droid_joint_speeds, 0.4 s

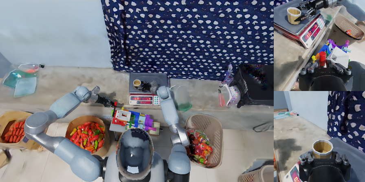R joints -18 77 7 69 4 -34 -44, 710 20 138, 53 70 -48, 80 -60 0, 62. L joints -57 -30 105 -91 -79 22 48, 481 181 169, 8 -68 -73, -87 -40 28, 23. Camera -88 -12 1334, 52 2 -85, 4 -100 0

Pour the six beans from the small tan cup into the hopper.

[-0.01, 0.00, -0.01, -0.03, 0.00, 0.05, 0.01, 0.79, 0.00, 0.00, 0.00, 0.00, 0.00, 0.00, 0.00, 0.79]
